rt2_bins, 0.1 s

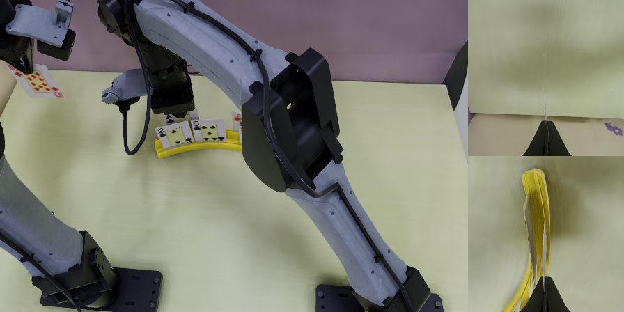R 302 126 114, 0 0 -100, 97 26 0, 1. L 303 356 225, -1 12 -99, -100 -8 0, 1. Camera -39 -24 611, 46 7 -89, 8 -100 -4

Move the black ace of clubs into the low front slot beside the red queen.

0 127 128 133 130 126 128 255 128 128 128 128 128 128 254
